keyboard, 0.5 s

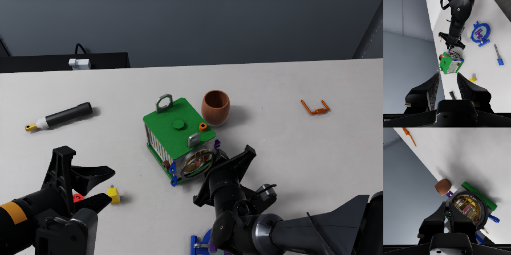R 61 615 367, -2 41 91, -63 70 -33, 7. L -132 451 217, 55 54 64, -20 83 -53, 40. Camera 719, 0 81 59, 100 0 0

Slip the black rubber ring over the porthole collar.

R> a2 w4 x7
